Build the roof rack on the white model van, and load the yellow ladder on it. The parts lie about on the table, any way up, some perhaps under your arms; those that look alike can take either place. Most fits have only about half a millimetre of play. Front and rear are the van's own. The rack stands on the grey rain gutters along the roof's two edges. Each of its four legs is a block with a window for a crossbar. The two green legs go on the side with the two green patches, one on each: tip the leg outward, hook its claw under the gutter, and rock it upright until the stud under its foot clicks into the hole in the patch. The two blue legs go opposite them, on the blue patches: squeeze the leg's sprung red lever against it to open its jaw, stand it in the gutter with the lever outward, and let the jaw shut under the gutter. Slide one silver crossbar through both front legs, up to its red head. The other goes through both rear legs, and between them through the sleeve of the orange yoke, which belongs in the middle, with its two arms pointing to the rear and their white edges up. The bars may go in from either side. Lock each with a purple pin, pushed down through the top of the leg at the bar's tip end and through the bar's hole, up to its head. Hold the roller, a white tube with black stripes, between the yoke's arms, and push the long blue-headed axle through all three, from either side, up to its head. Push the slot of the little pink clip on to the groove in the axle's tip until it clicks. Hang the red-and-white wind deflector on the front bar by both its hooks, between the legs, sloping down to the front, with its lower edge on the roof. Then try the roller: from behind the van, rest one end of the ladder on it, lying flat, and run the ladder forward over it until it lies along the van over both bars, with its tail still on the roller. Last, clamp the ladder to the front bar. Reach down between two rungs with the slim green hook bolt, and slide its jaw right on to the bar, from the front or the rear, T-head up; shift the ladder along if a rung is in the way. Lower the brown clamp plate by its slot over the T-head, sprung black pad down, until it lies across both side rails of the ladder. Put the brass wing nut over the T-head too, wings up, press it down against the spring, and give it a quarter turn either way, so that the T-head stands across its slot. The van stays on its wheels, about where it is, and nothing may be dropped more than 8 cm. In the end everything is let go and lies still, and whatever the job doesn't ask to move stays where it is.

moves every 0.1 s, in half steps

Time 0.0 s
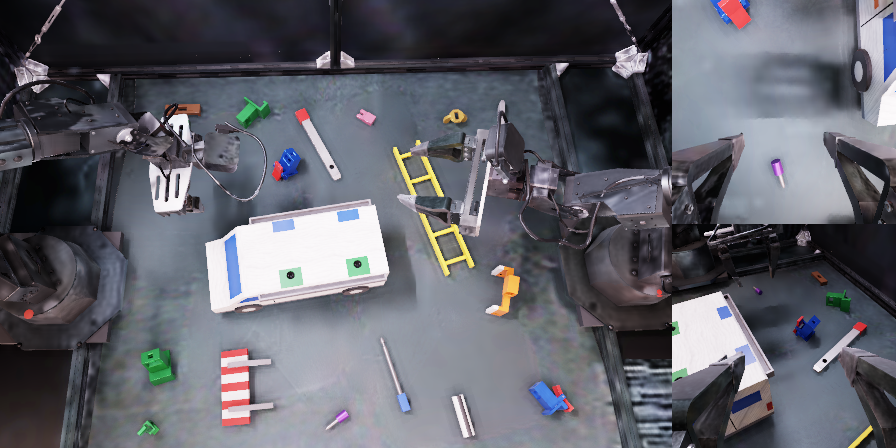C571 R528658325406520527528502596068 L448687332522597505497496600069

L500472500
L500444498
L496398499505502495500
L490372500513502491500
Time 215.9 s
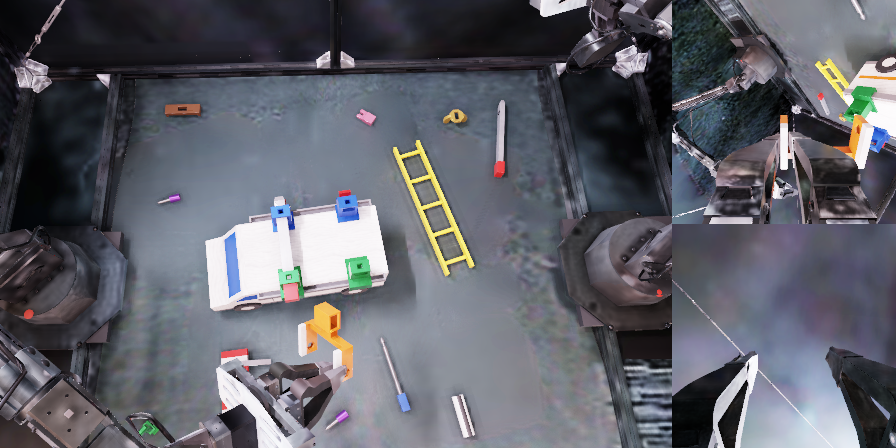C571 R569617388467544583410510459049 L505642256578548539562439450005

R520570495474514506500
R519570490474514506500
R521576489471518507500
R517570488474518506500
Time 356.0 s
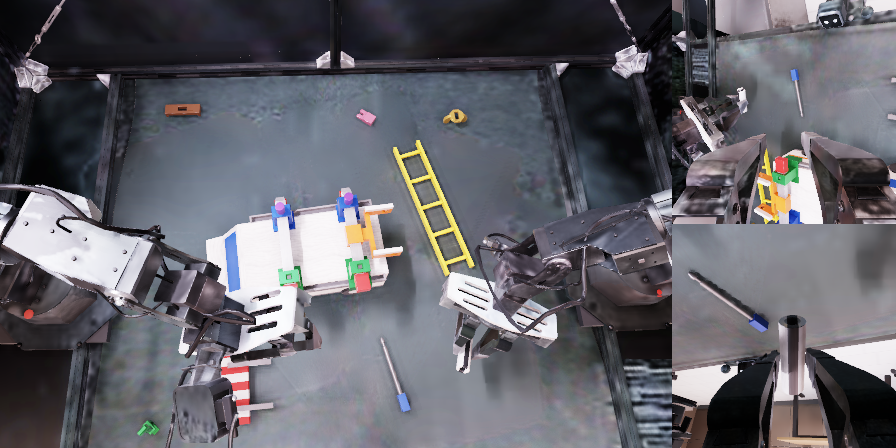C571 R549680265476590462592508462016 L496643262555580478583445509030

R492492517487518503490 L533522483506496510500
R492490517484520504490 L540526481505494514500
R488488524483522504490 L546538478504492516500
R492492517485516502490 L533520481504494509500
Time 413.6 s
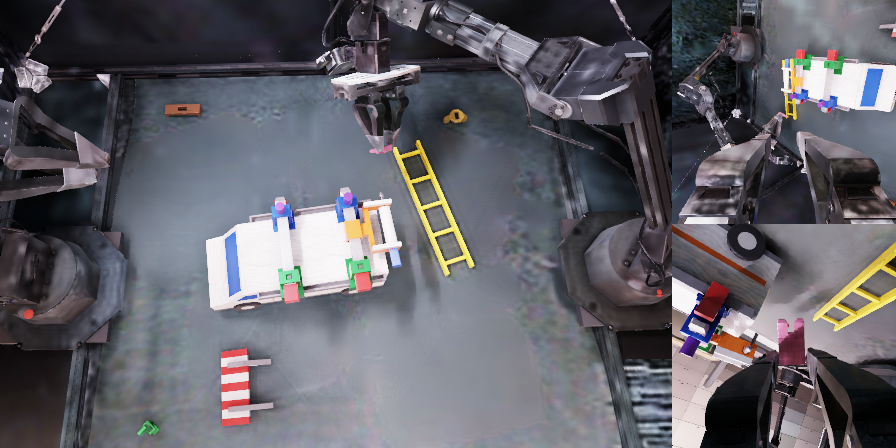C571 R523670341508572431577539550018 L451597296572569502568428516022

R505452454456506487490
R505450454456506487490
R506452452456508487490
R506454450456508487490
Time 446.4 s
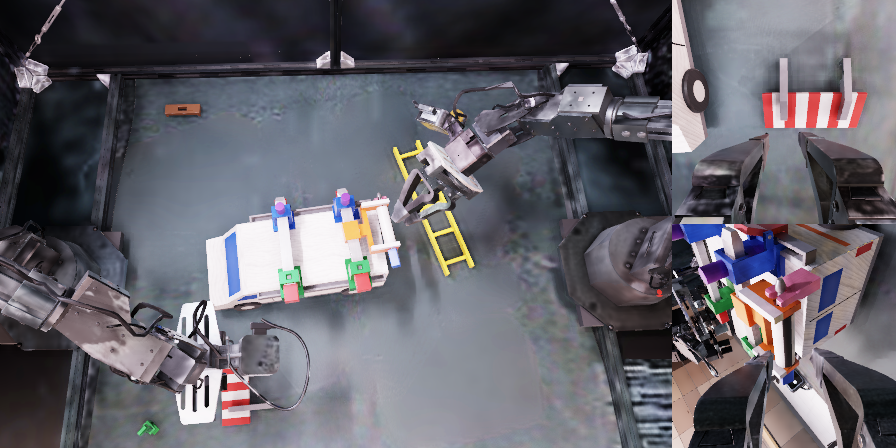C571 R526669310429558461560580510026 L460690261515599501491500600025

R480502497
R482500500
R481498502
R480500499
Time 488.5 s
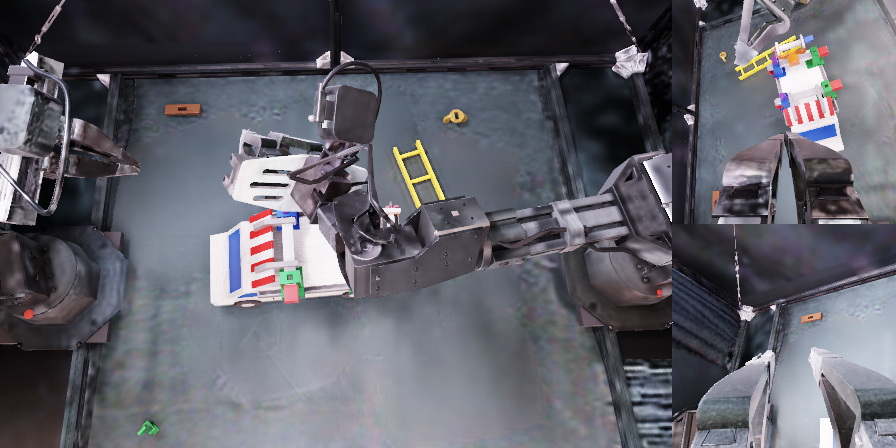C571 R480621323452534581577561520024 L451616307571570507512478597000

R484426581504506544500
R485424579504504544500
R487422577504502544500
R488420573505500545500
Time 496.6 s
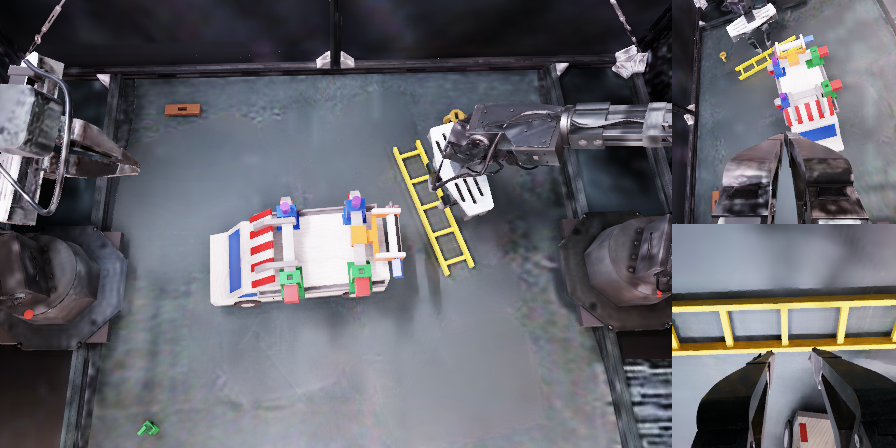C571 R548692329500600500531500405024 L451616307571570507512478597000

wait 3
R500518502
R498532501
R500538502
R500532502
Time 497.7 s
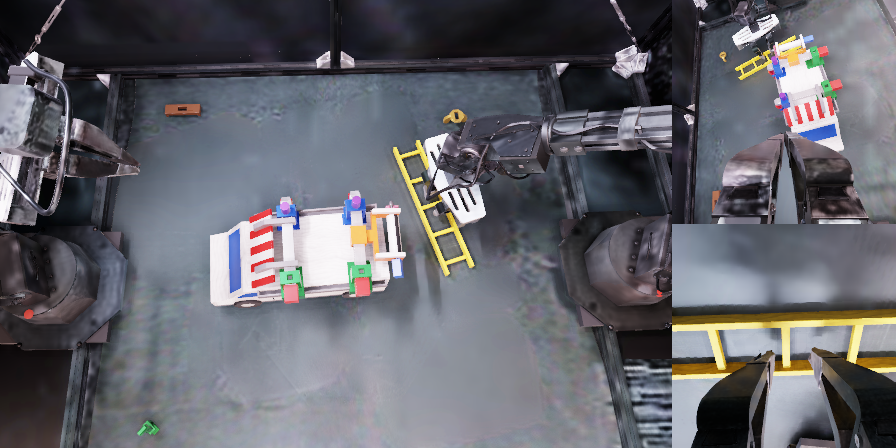C571 R547701330500600500531500405024 L451616307571570507512478597000

R502516500
R502516500
R500512500
R500508500
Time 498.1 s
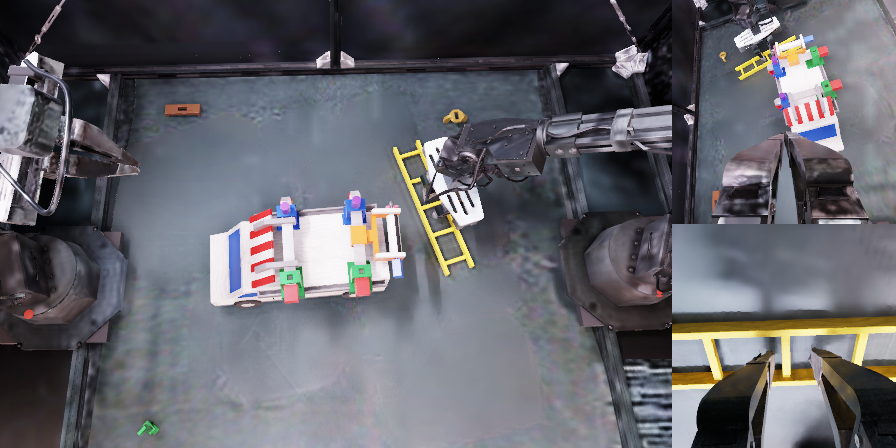C571 R547703330500600500531500405024 L451616307571570507512478597000

hold
hold
hold
R500498500500500500476
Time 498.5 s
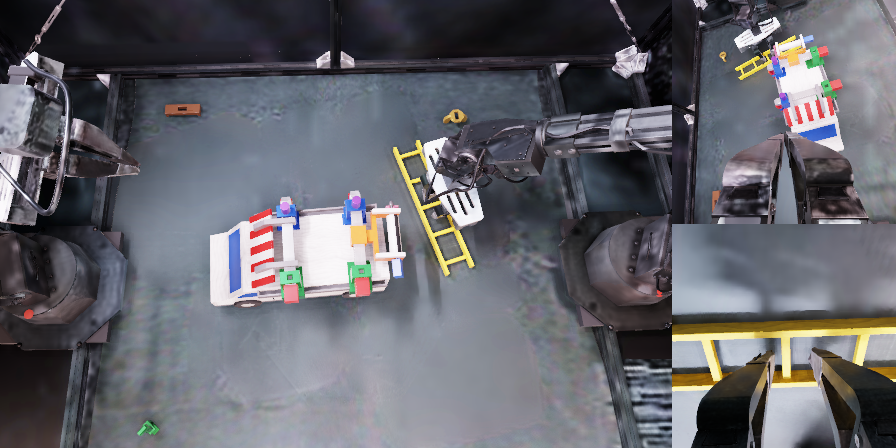C571 R547704330500600500531500405017 L451616307571570507512478597000

R501500502498500500476
R500500500500500500489
R500500502500500500495
R500498502500498500495
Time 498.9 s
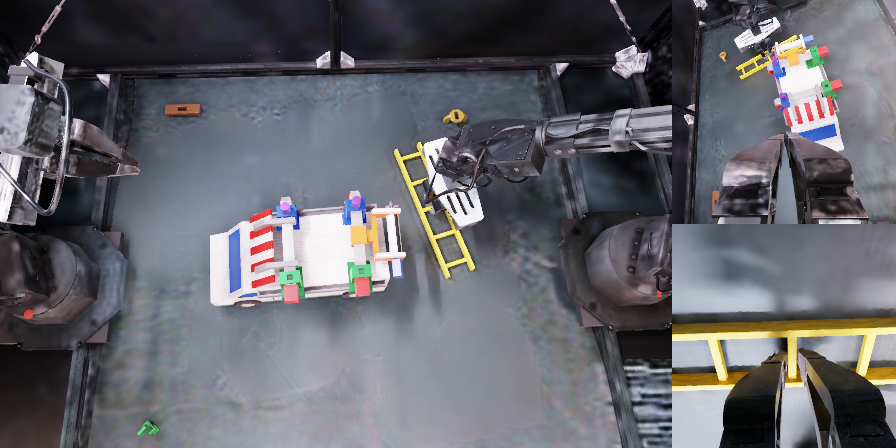C571 R547704329500600500531500405005 L451616307571570507512478597000

R500498502500498500495
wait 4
R498470501
R500442500
R498410493501486502495
R495394488503472505495
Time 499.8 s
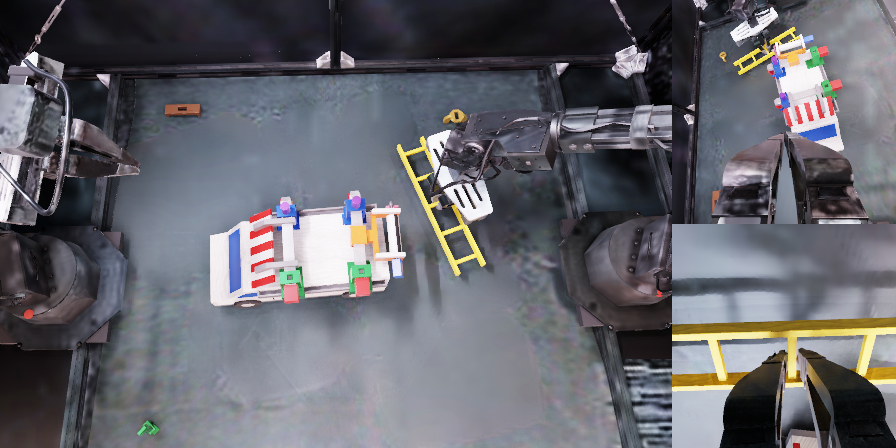C571 R549694329502600499537499407005 L451616307571570507512478597000

R496400483502462507495
R497412477504458507495
R498422475503458505495
R498428475503456505495
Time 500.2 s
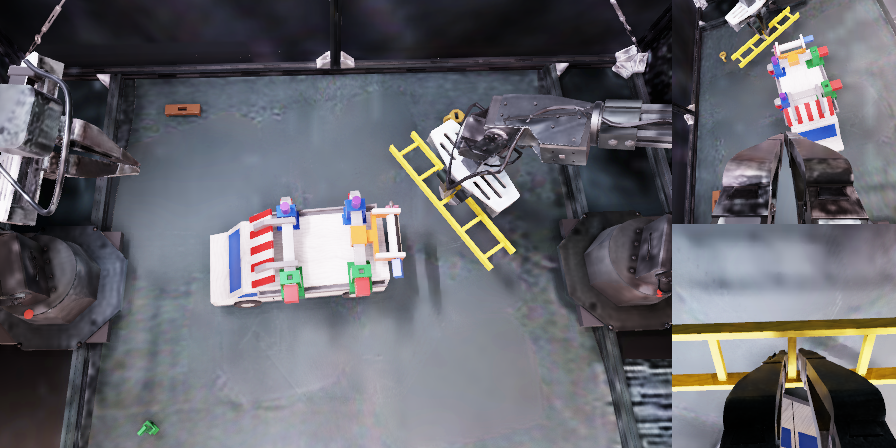C571 R550682325500600500557500418005 L451616307571570507512478597000

R497432477505456505495
R498436475505456505495
R498438475505456505495
R496440476504458507495
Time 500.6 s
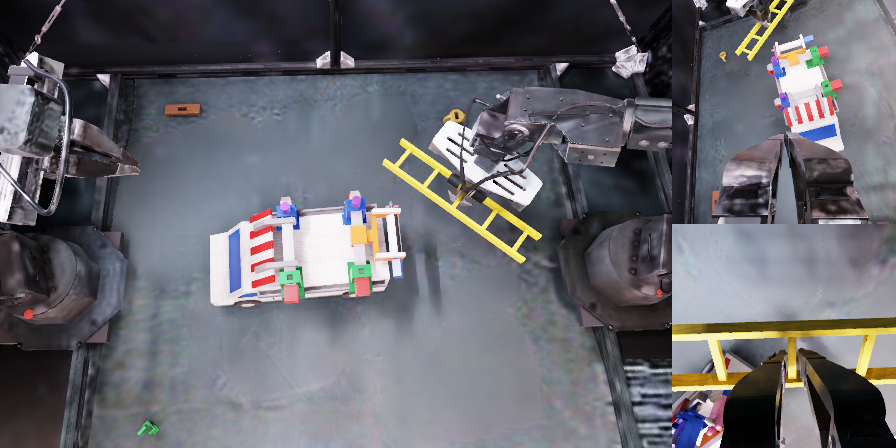C571 R551671320499600501580502440005 L451616307571570507512478597000

R497446477502458507495
R497448477502456507495
R498454475503456505495
R496456474505456505495
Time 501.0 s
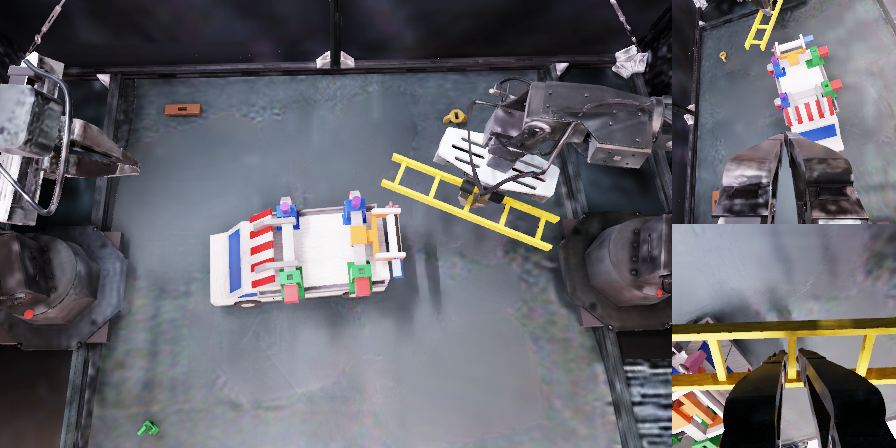C571 R552663316497600501594503465005 L451616307571570507512478597000

R496460474504458507495
R498462475504456507495
R497466477504456507495
R496470474502456507495
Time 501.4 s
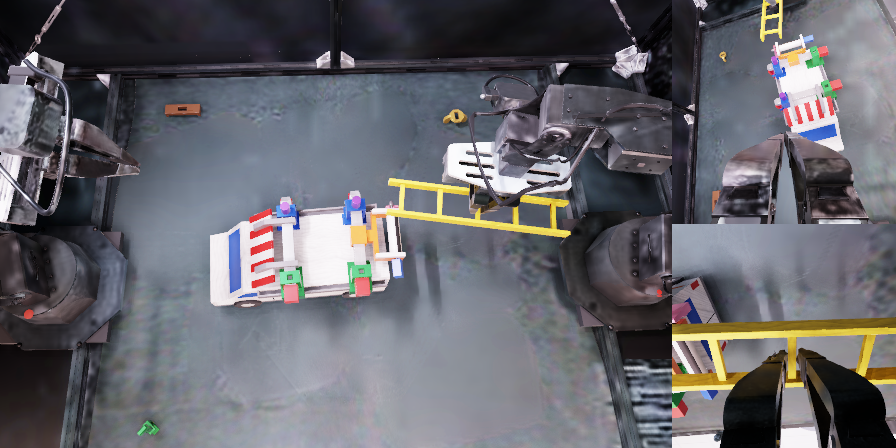C571 R553659311495600501600505493005 L451616307571570507512478597000

R494492482503470505495
R495510488503484505495
R493518494501490504495
R497522495501492502495
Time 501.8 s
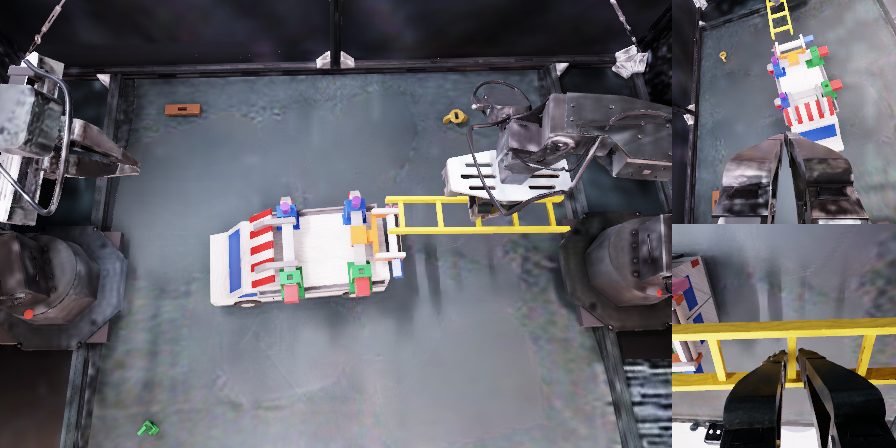C571 R553660309493600501600507504005 L451616307571570507512478597000

R499522496
R499520496502496500495
R497518495500494502495
R497520497500494500495
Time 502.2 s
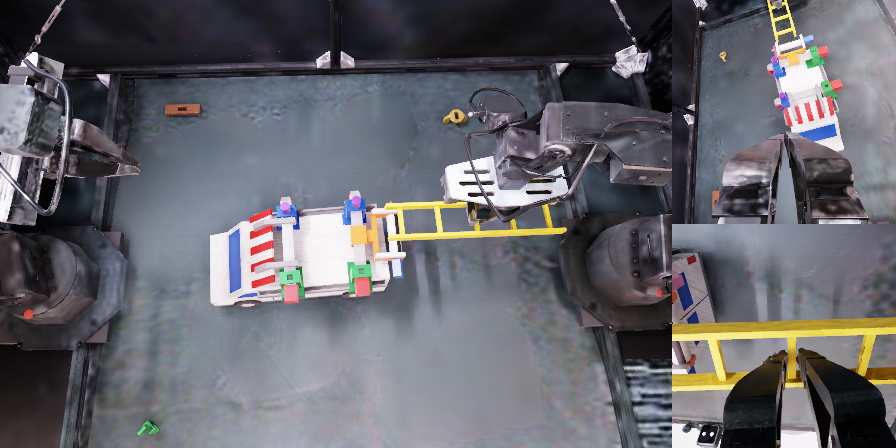C571 R553662309492600501599507507005 L451616307571570507512478597000

R499520498
R499514498
R499508498
R499506498
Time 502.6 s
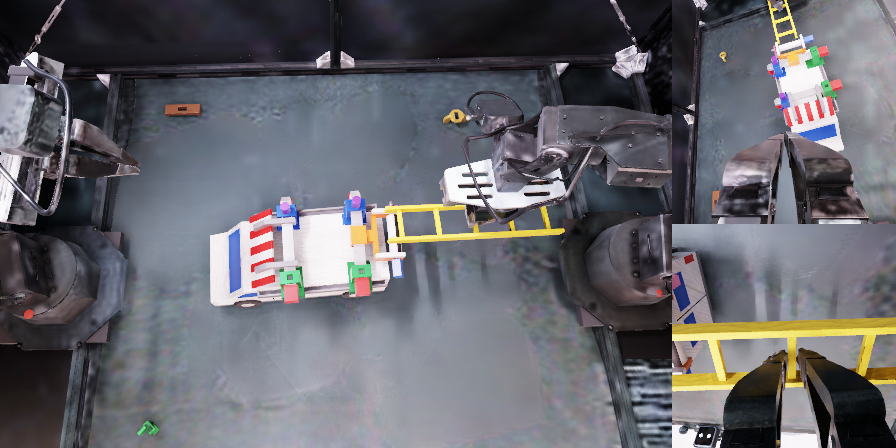C571 R553664309493600501599507508005 L451616307571570507512478597000

R499506498
R498506500
R499504498
R498504500
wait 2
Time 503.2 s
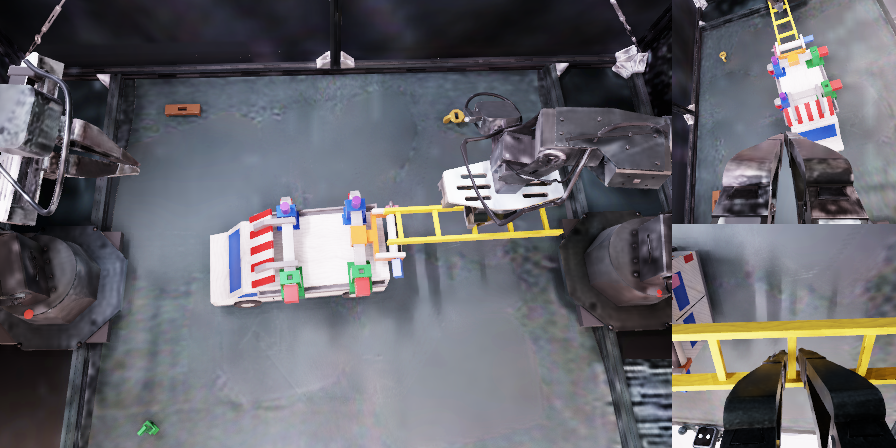C571 R553664308493600501599507508005 L451616307571570507512478597000

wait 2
R500506500
R500512498501500502495
R501516496
R500516498
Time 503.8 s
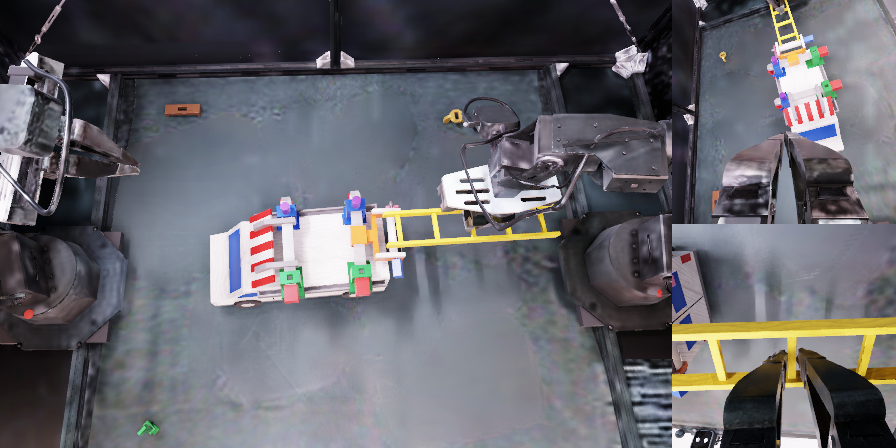C571 R553667308492600501599508509005 L451616307571570507512478597000

R500514498
R499510498
R498512500
R500516500501500496495
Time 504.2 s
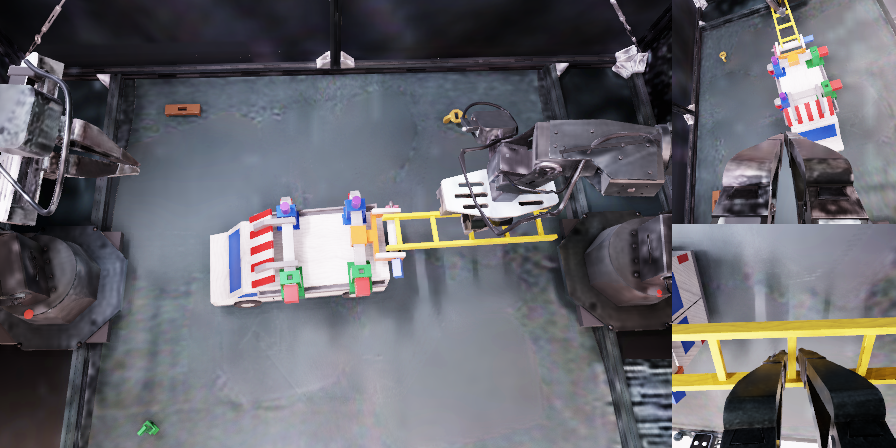C571 R553669308491600502599508509005 L451616307571570507512478597000

R500514500
R496508499
R490506500
R484502500
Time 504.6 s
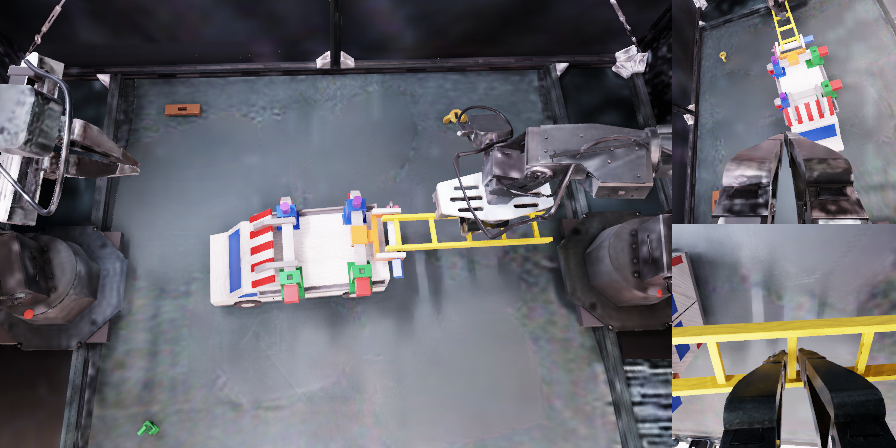C571 R552671308493600502599506509005 L451616307571570507512478597000

R480498499
R476494498
R475492500
R473492500
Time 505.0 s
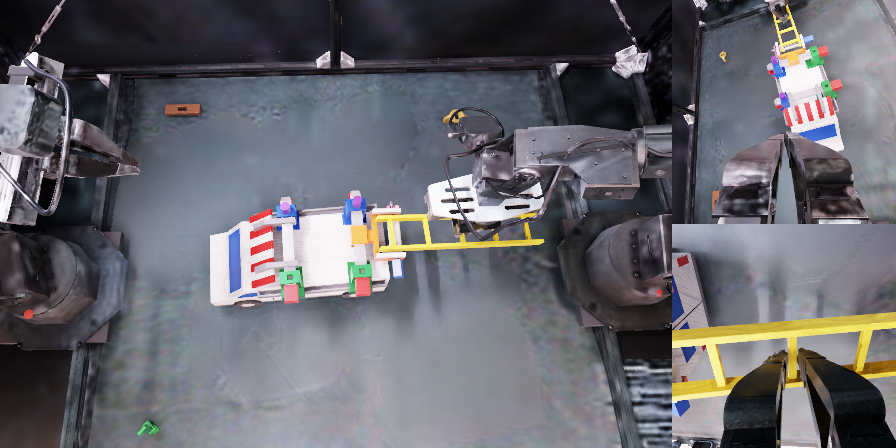C571 R550672308494600502599505509005 L451616307571570507512478597000

R473490500500500500495
R481490502
R488492499
R492492500
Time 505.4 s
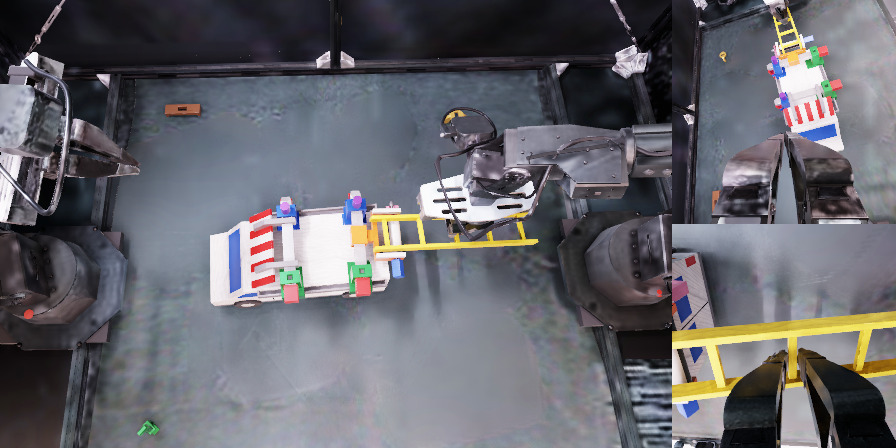C571 R548672307495600502599504510005 L451616307571570507512478597000

R492492500
R492492500
R490492500
R494494501
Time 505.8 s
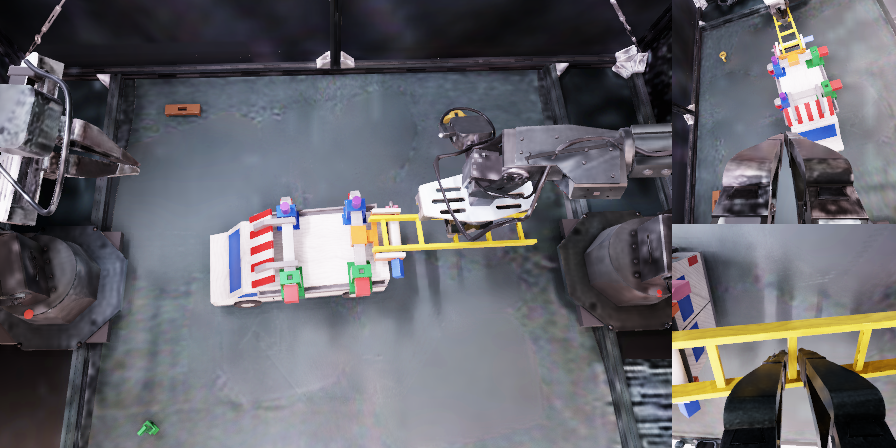C571 R547671307495600502599504510005 L451616307571570507512478597000

R498494501
R498496501
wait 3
R498498500503504488496
R494494499505506479495
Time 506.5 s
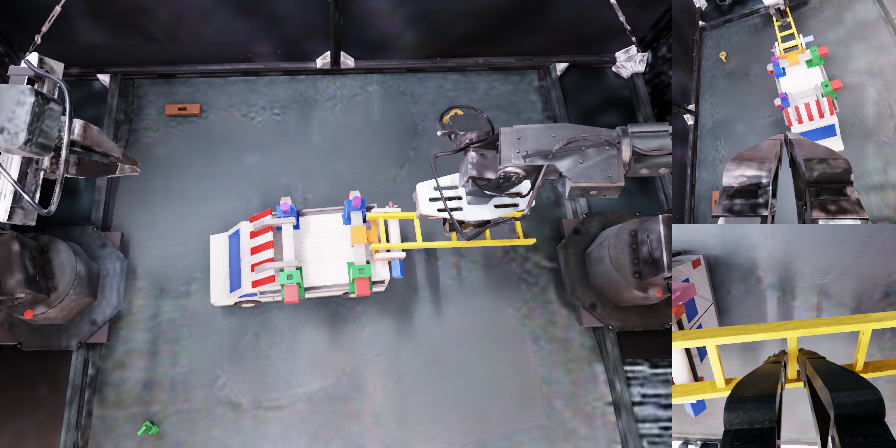C571 R547671308496600502600504508005 L451616307571570507512478597000

R492498498505504481496
R488500497503500488495
R486502497
R486504497
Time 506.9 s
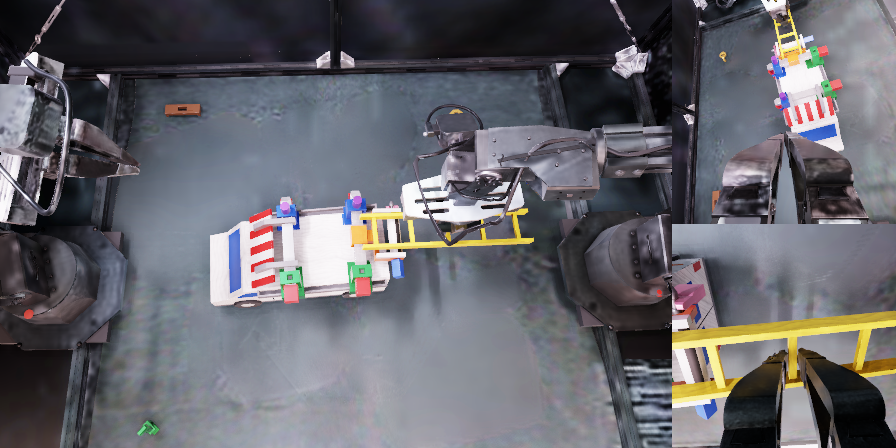C571 R544669307504600504600496507005 L451616307571570507512478597000

R486502497
R486504497
R490504498
R490504498
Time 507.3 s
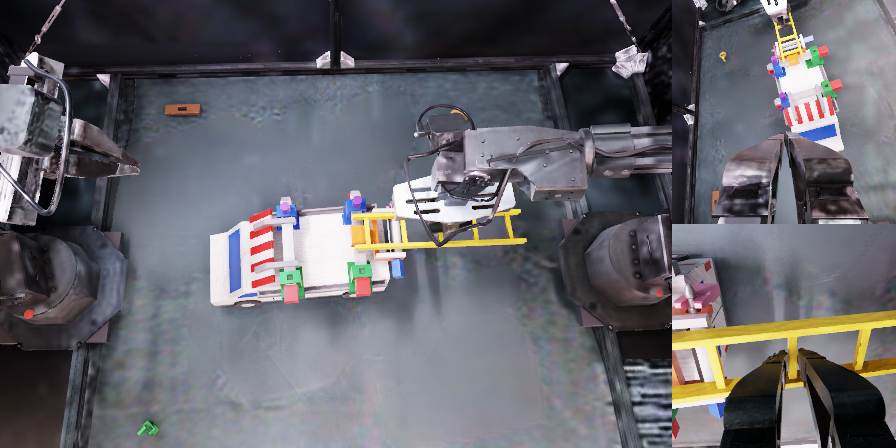C571 R541669307504600504600495507005 L451616307571570507512478597000

R489504495
R486504497
R486504497
R484504496
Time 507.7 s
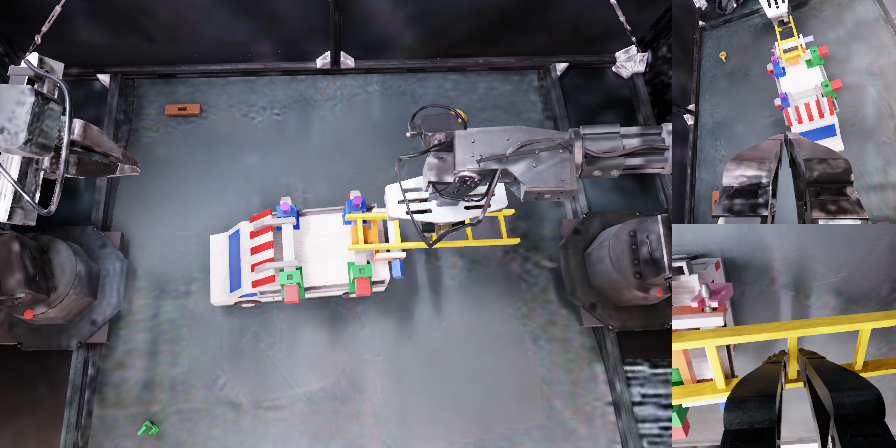C571 R539669307505600504600495507005 L451616307571570507512478597000

R484504496
R487504495500500500495
R487504495
R484504496
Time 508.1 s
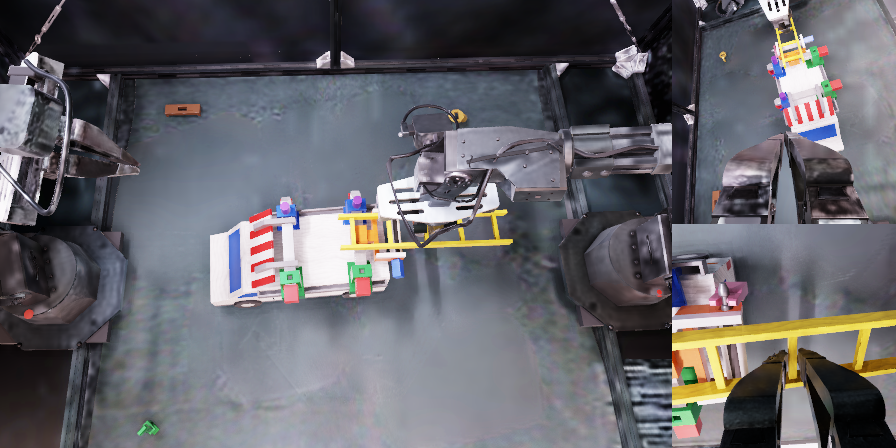C571 R536669307504600505600496506005 L451616307571570507512478597000

R485504494
R484504496
R485504494
R487504495
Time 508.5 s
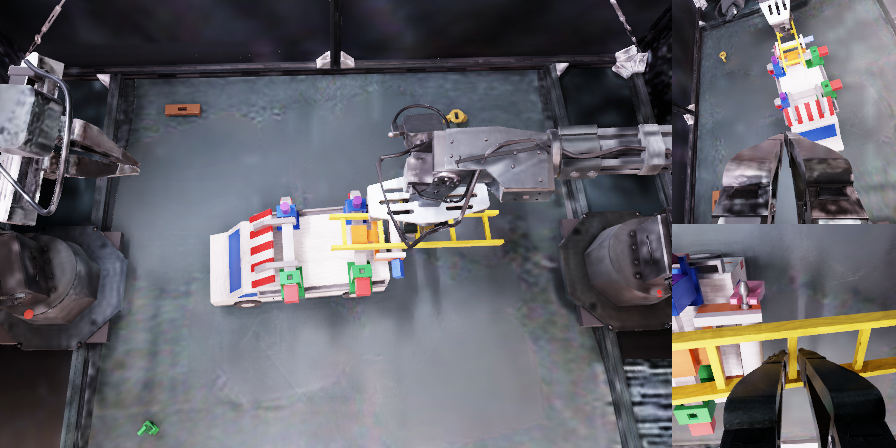C571 R533668307504600505600496506005 L451616307571570507512478597000

R487504495500500500495
R487504495
R485504494
R485504494500498500495
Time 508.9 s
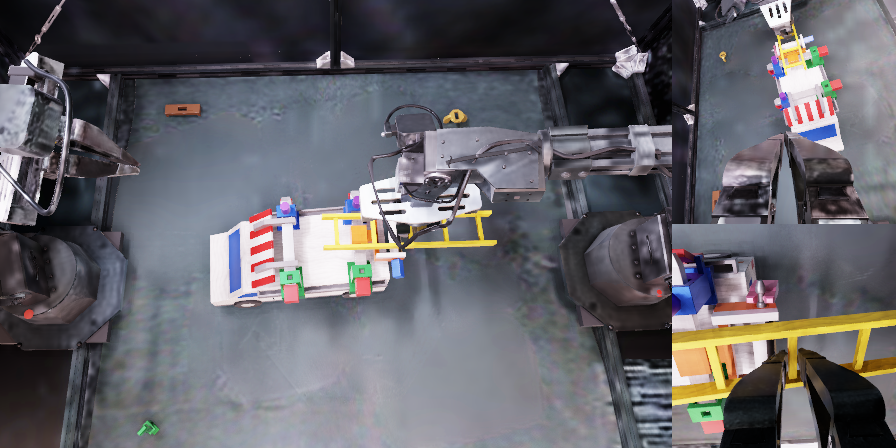C571 R530668307503600505600497506005 L451616307571570507512478597000

R485506494
R485504494500498500495
R483504494
R485504494498500500495
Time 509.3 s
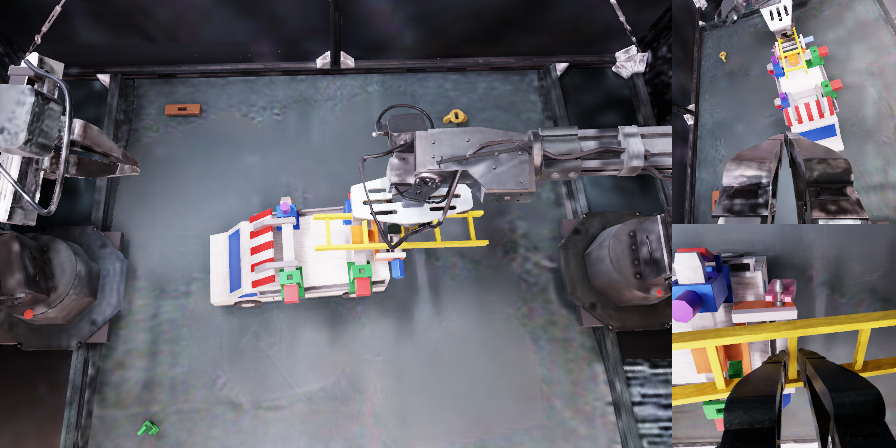C571 R527668306502600505600498507005 L451616307571570507512478597000

R485506494
R500500500
R500500500
hold
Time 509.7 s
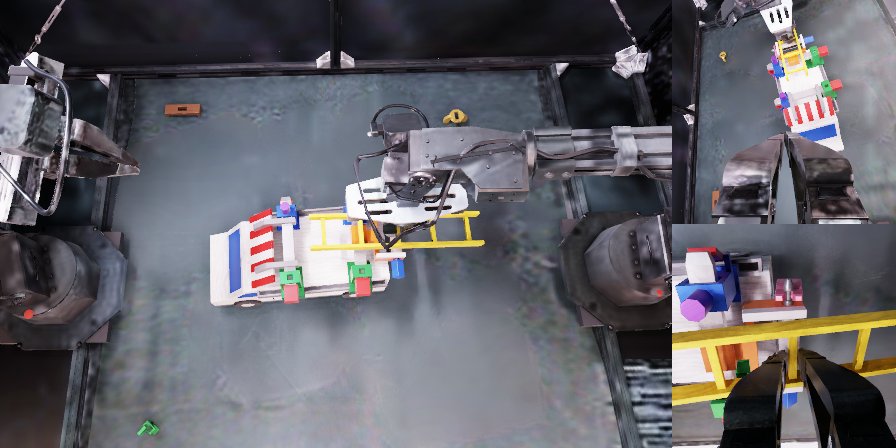C571 R526668306502600504600498507005 L451616307571570507512478597000

hold
hold
hold
R499500496499498498495
R498500493498496493495
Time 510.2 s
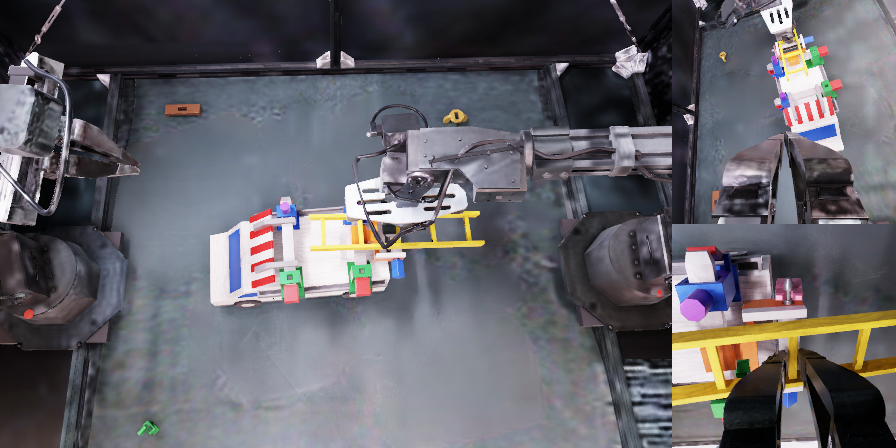C571 R525668306503600504600496507005 L451616307571570507512478597000

R491502494499496496495
R487500495
R484500496
R483500494
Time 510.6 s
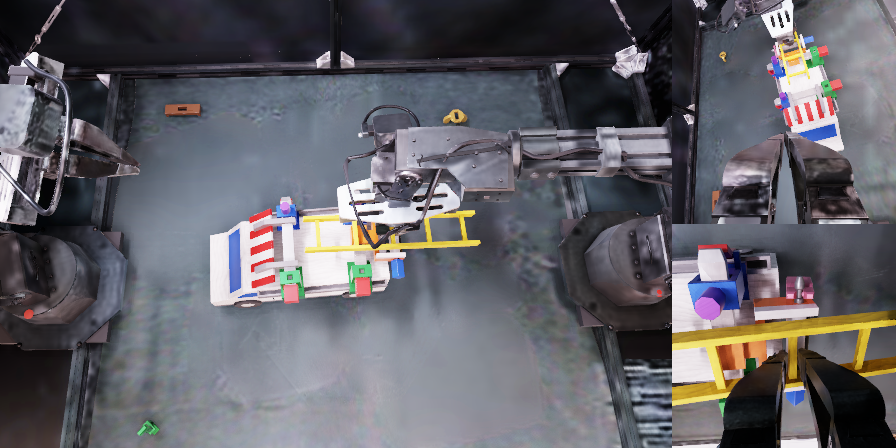C571 R524667306505600504600495507005 L451616307571570507512478597000

R483502494
R483502494
R487504493
R487504493
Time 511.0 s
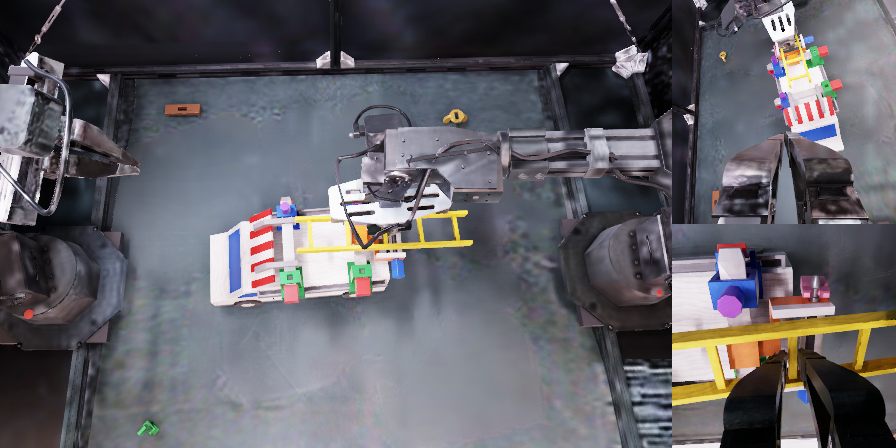C571 R521667306504600503600495508005 L451616307571570507512478597000

R485502494
R483502494
R483502494
R483502494
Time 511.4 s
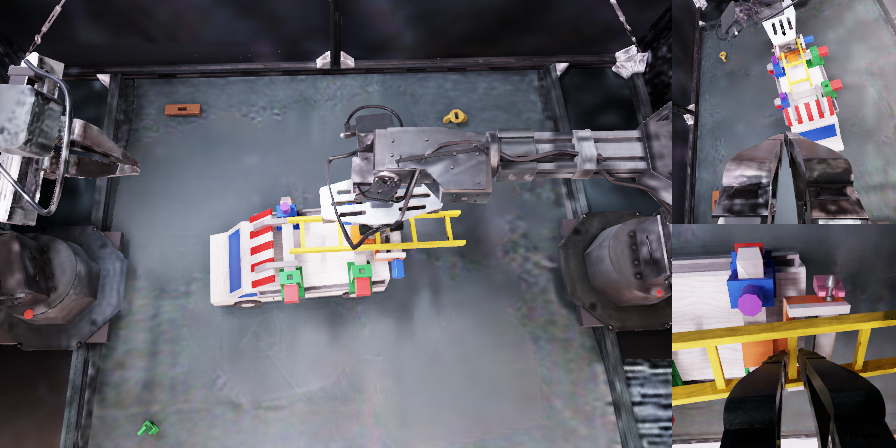C571 R518667306505600503600495508005 L451616307571570507512478597000

R483502494
R487502493
R487502493
R485502492
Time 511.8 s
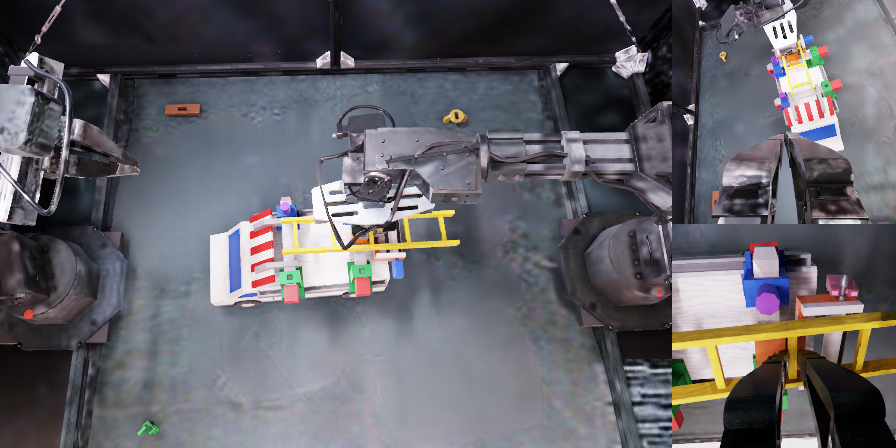C571 R515667305505600503600495508005 L451616307571570507512478597000

R483502494
R482500491
R481500493
R482500491
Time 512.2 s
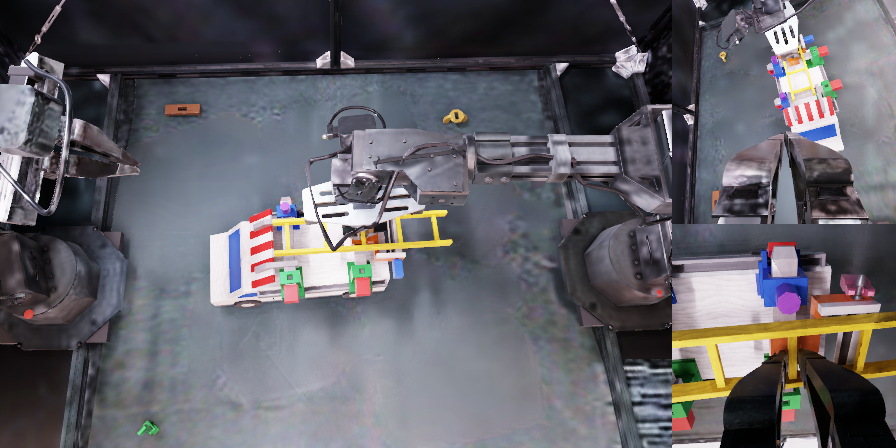C571 R513667305505600504600495508005 L451616307571570507512478597000

R483498492
R489500495500500492495
R493502496502500484495
R497500495501500486495
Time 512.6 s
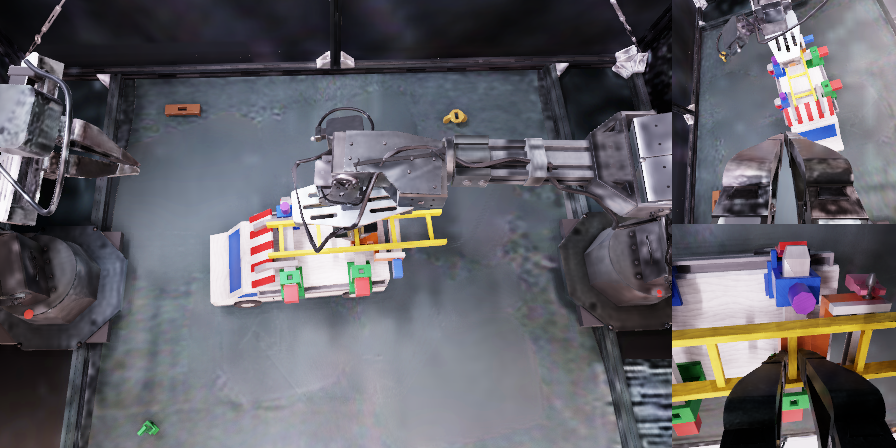C571 R511667305510599503599490508005 L451616307571570507512478597000

R499500496501500494495
R499498496
R501498496
R501498496
R499498496
hold
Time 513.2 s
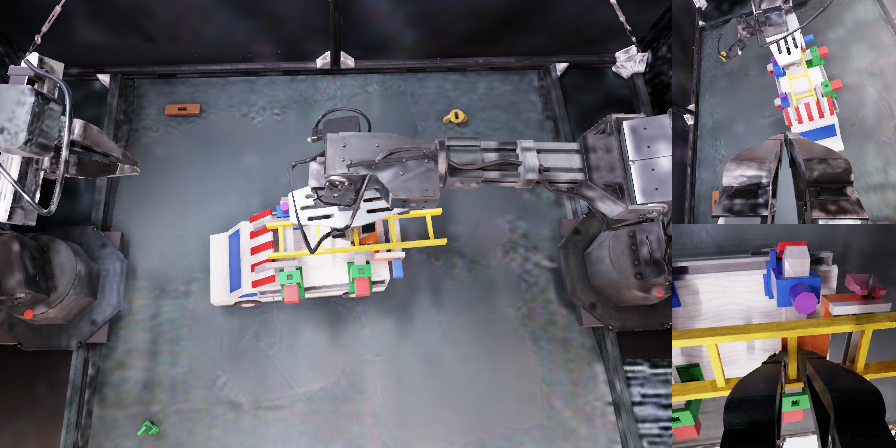C571 R511667305513599504599487508005 L451616307571570507512478597000

R499498496
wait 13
R500498498500500500514
R500498498500500500507
hold
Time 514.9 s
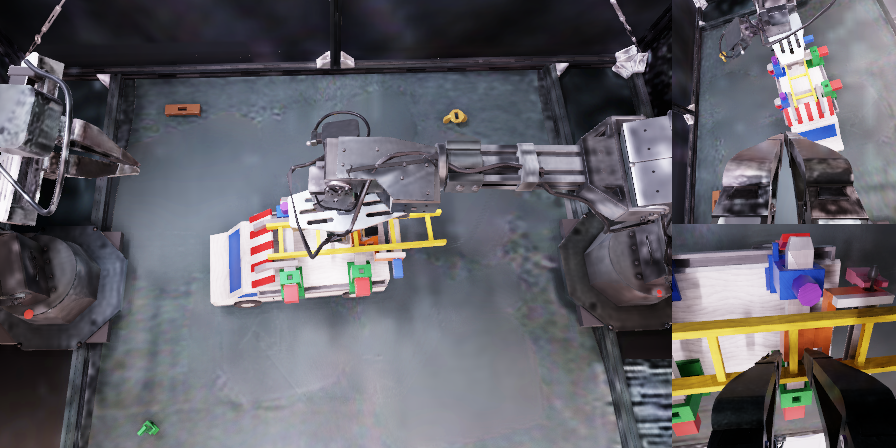C571 R510667304512599504599487509013 L451616307571570507512478597000

R503498505
R502498509
R502498509
R502498507
R501490504
R499482506
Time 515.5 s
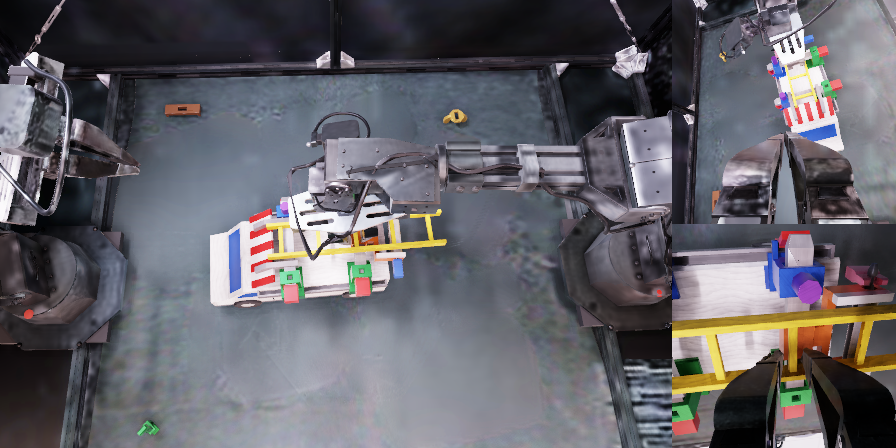C571 R511667303513599504599487509012 L451616307571570507512478597000

R495454505
R489430503
R491448502
R495478503
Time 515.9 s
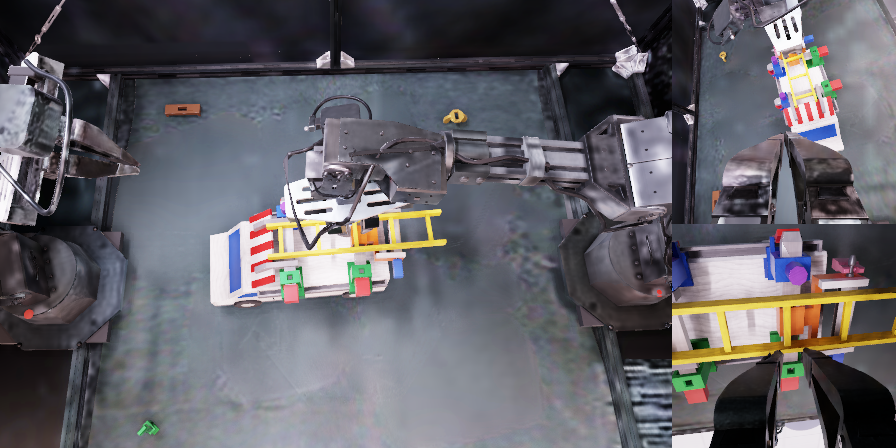C571 R510658304512599504599487508012 L451616307571570507512478597000

R495498503
R495500503
R496502501
R496502501
